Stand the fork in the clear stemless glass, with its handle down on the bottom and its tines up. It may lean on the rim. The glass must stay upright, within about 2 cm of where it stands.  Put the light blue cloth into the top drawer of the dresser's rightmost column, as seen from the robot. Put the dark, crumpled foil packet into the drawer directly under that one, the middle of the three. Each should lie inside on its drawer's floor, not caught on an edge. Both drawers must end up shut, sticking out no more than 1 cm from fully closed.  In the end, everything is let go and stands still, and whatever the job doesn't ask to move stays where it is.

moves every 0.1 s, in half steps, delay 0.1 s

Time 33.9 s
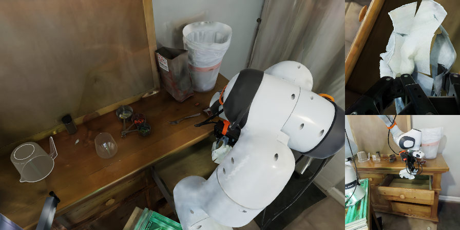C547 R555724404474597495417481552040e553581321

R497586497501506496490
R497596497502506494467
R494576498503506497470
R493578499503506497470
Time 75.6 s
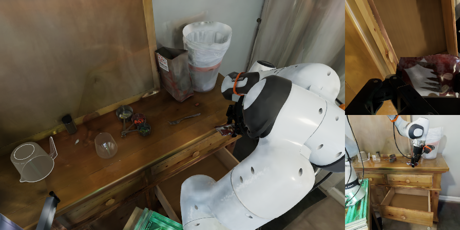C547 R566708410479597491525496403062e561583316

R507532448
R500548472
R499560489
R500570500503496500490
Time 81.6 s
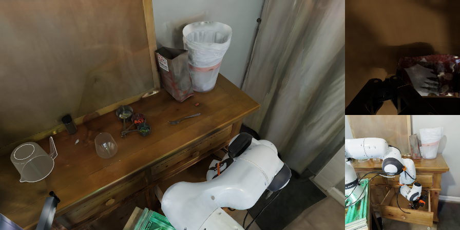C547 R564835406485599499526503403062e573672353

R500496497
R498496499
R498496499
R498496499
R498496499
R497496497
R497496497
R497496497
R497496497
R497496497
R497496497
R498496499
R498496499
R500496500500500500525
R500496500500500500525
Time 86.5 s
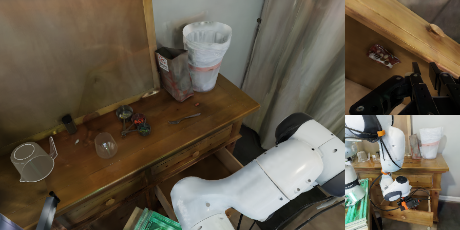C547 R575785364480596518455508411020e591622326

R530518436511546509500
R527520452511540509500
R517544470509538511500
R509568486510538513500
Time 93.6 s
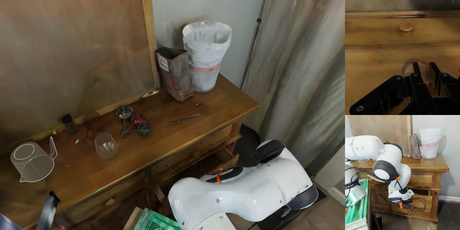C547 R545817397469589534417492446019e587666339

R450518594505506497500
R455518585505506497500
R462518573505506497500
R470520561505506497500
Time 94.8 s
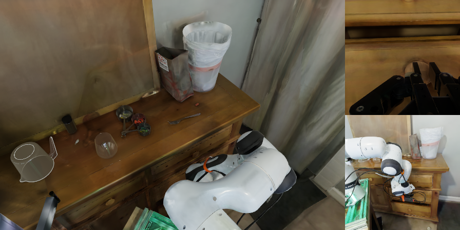C547 R534817415469588537416493446019e577669350

R488520529
R491520524
R495520519
R494520516
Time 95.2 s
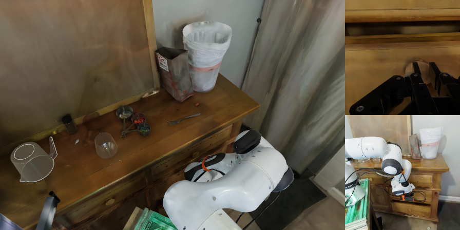C547 R533817417470588537416494446019e575669352

R494520516
R494520516
R493518515
R491514514
R490508512
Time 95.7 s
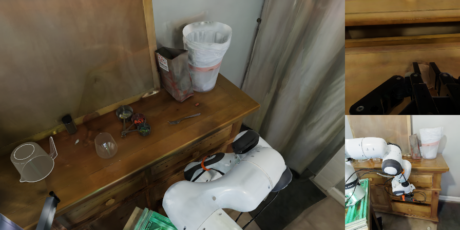C547 R534819418471588537415493448019e574670352

R490502512
R490500512
R490498512
R490498512
R506484492
R523470470
R530462458501498498500
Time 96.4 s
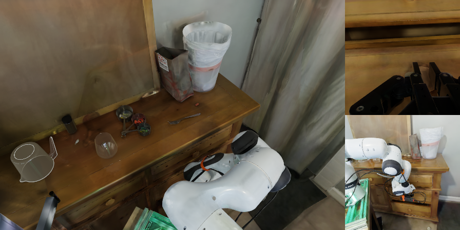C547 R534820418471588537415493449019e574670352

R544432438501490496500
R552404419501482493500
R553368411497470487500
R543388421496472489500
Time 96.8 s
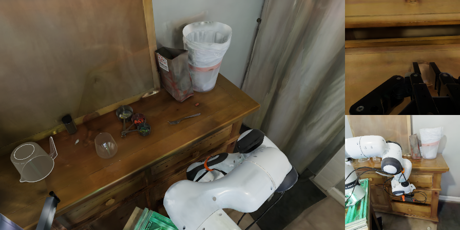C547 R538814414471588537416495447019e578665350

R535372420493466486500
R531360416492460485500
R532344409489454483500
R528376417489464485500
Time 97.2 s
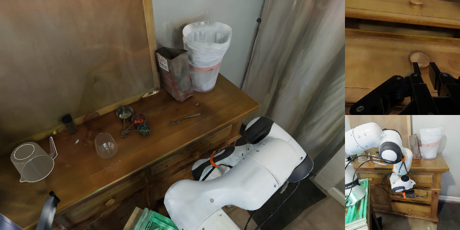C547 R543798410472590534423500436019e580647349

R529368415487464484500
R528362414487460481500
R522348417485454477516
R520380426488466480516
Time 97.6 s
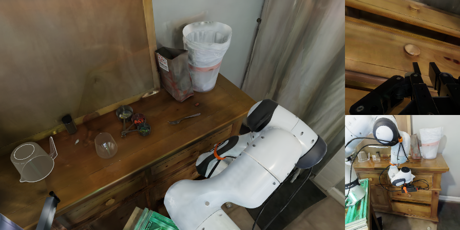C547 R546781405473593527435503424021e577626347

R518372429488464477514
R509364437488462474500
R503350443486456470500
R499336452484454466500
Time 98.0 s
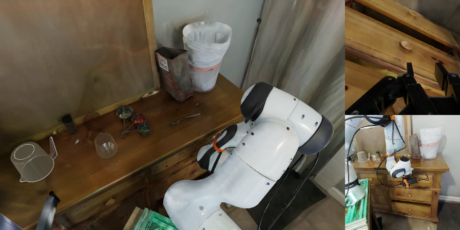C547 R546764402478596519449506414036e568606342

R495328456485454462500
R492328462485454459500
R492330462486456457500
R494338466488456456500
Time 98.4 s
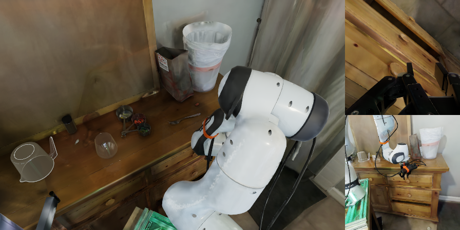C547 R542741404489599511470508405036e550586333

R494346469488458456500
R490364481489458454500
R485378493490460455500
R474398515493460455500
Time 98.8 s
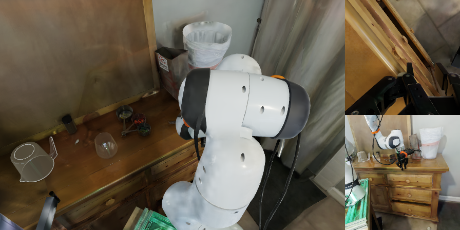C547 R535719407507600507493508401036e531574320

R470412535495460456500
R473438548496466461500
R474460553498472465500
R477476556499476470500
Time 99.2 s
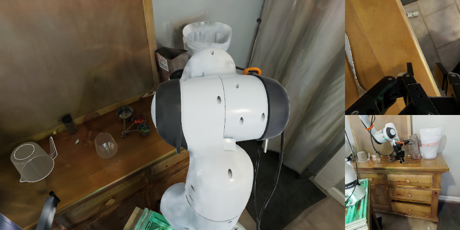C547 R526705414525596510516506402036e521572315

R473490561499480473500
R469500565499480476500
R468504567500482479500
R479510553498486483500
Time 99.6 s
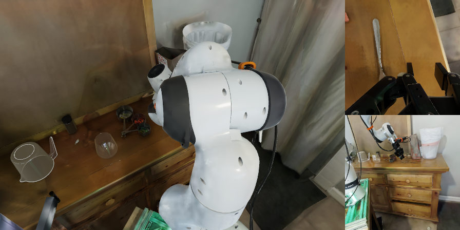C547 R517701424537591516531505405036e523573320

R487510547499490486500
R492510540499490486500
R496508536499492486500
R500508531500492487500
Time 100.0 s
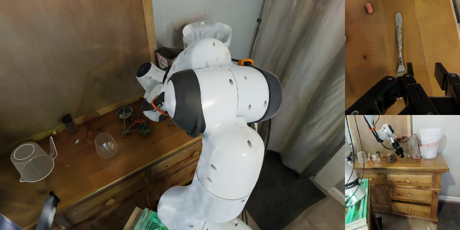C547 R511700432541589520538503408036e526576328

R505508525499494489500
R510510519499496489500
R516510516499498489500
R517510514501498490500
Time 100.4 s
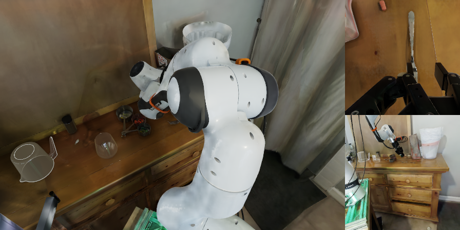C547 R507700436543587522542502409036e526579332

R517510514499498492500
R518508513499498492500
R521508510499498492500
R525510505499500492500
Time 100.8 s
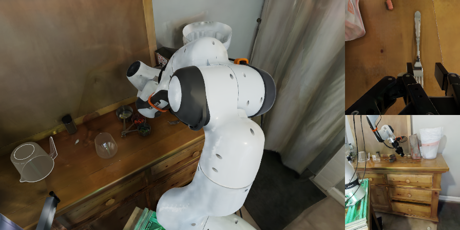C547 R505699438545586524544502410036e527580334

R528510500498500493500
R531512500498502493500
R533510499499502494500
R533510499499502494500
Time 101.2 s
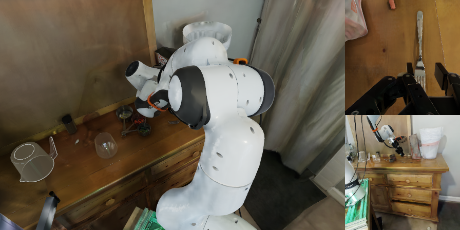C547 R505700439545586524545501411036e527580335

R525510498
R517508496
R507504495
R501500496
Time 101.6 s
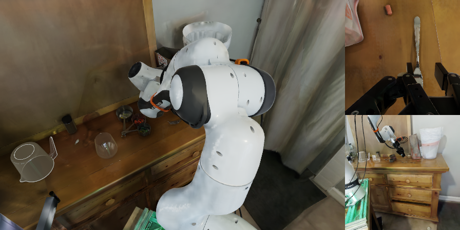C547 R508701439547585523544500410036e527581336

R501498496
R501498496
R501498496
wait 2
R501496498
R500496500
R500496500
R500496500
hold
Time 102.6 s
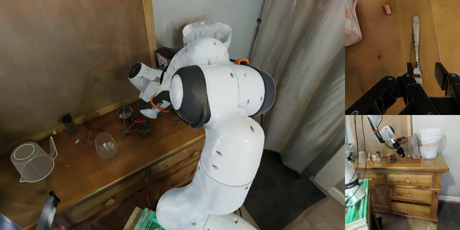C547 R508701439547585523544500410036e527581336

hold
hold
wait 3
R508528506
R515548513500502500500
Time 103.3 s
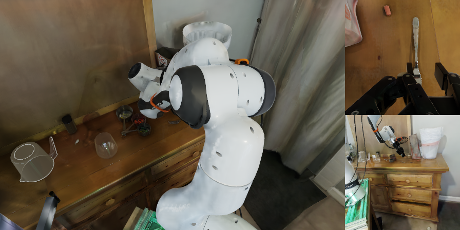C547 R509701439548585524544500410036e527581336

R517554514
R514564517497504503500
R510564519497504503500
R505558522
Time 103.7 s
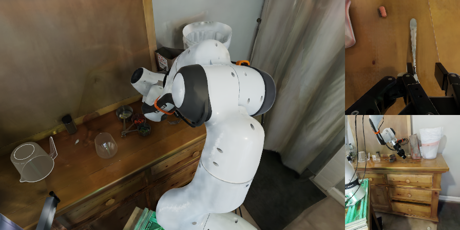C547 R512706438550584523543500410036e529583338

R502552525
R501544524
R499538523
R498536522
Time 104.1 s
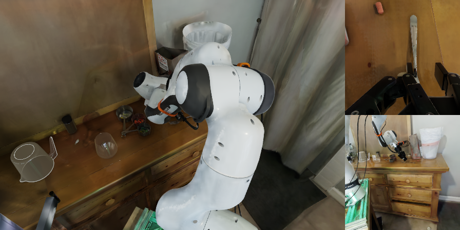C547 R514712439550584522542499409036e530585342

R497534519
R497536519
R497534519
R497528519
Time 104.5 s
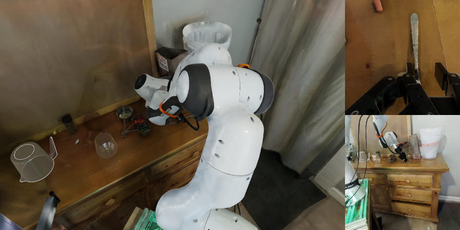C547 R514714440550584522542499409036e531587344

R496524517
R493520518
R493518518
R494516516
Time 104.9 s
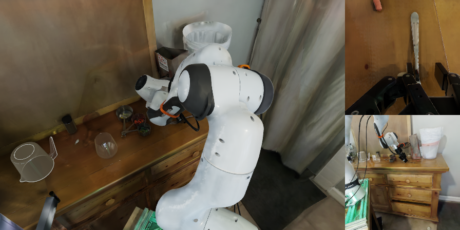C547 R515716440550584522542499409036e531588345

R494516516
R494516513
R495514509
R498508506
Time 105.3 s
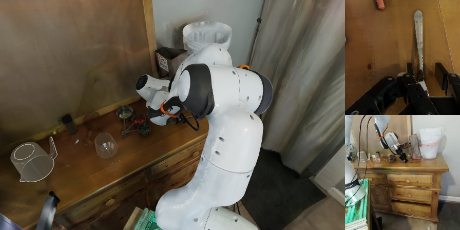C547 R514717441549584522542500409036e532589346

hold
hold
R500496500
R500496497
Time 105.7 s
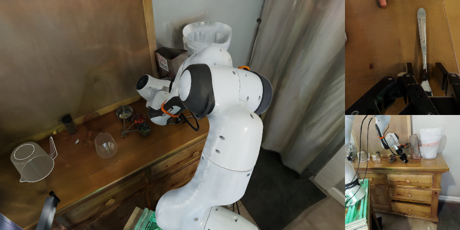C547 R514718442548585522542500409036e532590347

R500496497
R501496498
R503496497
R503496497
R503496497
R503496497
R503496497
R503496497
R503496497
R503498497
R501498496
R501500496
R501500496
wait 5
R500500500499500502464
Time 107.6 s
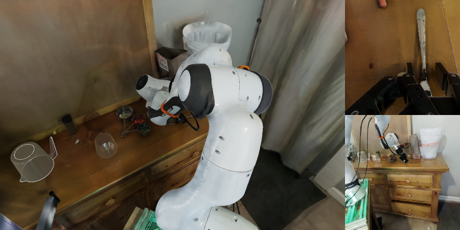C547 R514718442549584522542500409036e532589347

R500500500499500502464
R500500500499500502466
R500502500499500502477
R500502500499502502486
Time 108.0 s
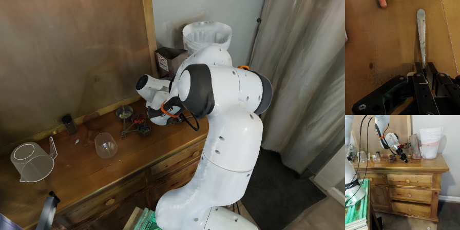C547 R514717442549584522542500409011e532589347

R500502500499502502491
R498502499499502502491
R498502499499500502491
hold
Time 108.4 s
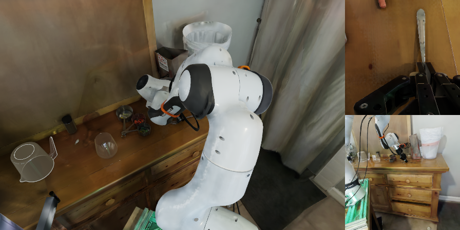C547 R514717442549585522542500409008e532589347

hold
hold
hold
R497478500
R497452500
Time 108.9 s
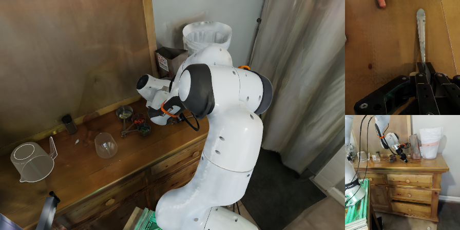C547 R514717442548585522542499409008e532589346

R485422496494496510491
R476400491487492518491
R469386484481488526491
R467380477478484529491
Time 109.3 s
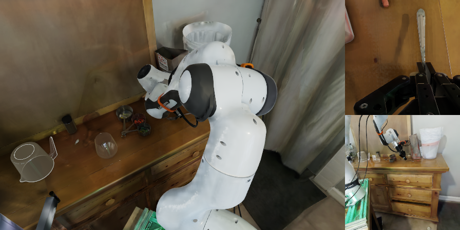C547 R511709441541590517543498410008e532585341

R458386473477482530491
R449394468476480532491
R434406458474480531491
R423416449471480528491
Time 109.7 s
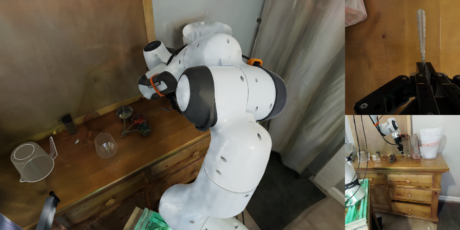C547 R502692438521597509551497414008e530579331

R421432445474482525491
R421444445476482522491
R427452447476484519491
R429456448477486518491
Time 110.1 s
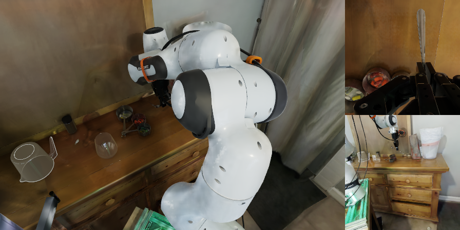C547 R489683431505600499560496420008e528576326

R427454450477486518491
R427454450479486519491
R453462463484488513491
R453464463484488513491
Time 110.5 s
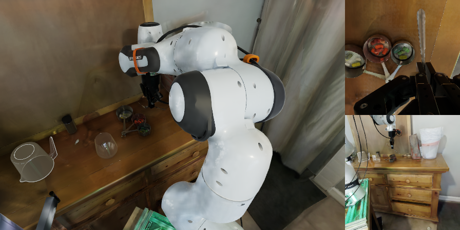C547 R477678424494599490565496424008e527576326

R448462459483488514491
R435456453479486519491
R451464465483490514491
R447462464482490516491
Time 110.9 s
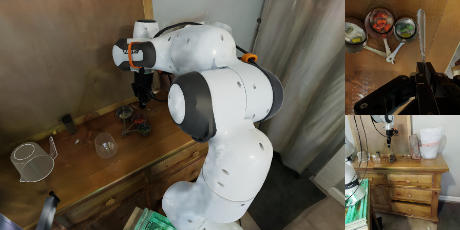C547 R468674418487598483569497428008e527575325

R442462460480488517491
R435458456479486519491
R449464465482488516491
R455466470483490514491
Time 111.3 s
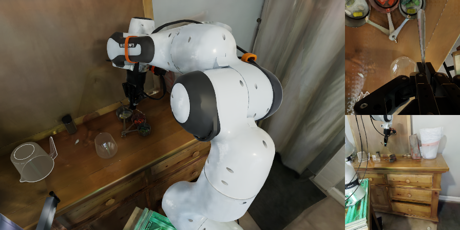C547 R459670413480595476573498432008e528576327

R461468472484490513491
R461470472484490513491
R465472476485490511491
R471474478488492508491
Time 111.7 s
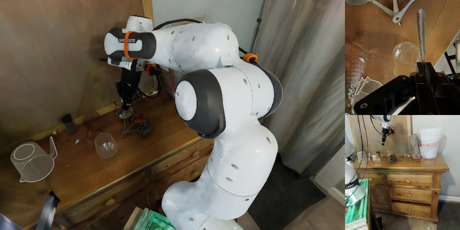C547 R452667410475592471575500434008e529577329

R477476481489492507491
R481478482489492507491
R483478483489492504491
R483478483489494504491
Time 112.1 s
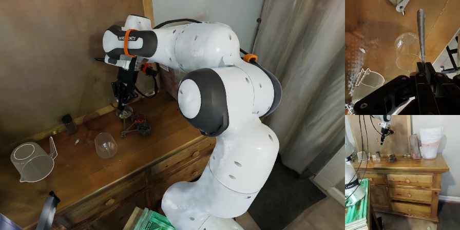C547 R449666408472591468577501436008e530578330

R483478483489494504491
R489482485490496502491
R495484488492496501491
R498486490493496499491
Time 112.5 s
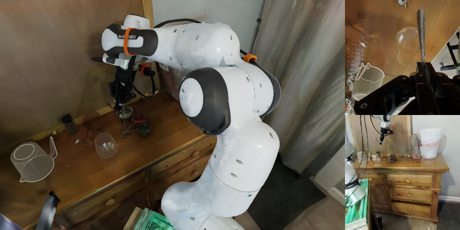C547 R446665407470589466577502437008e531579331

R499486492493496499491
R502486491493496499491
R502486491493496499491
R502488494
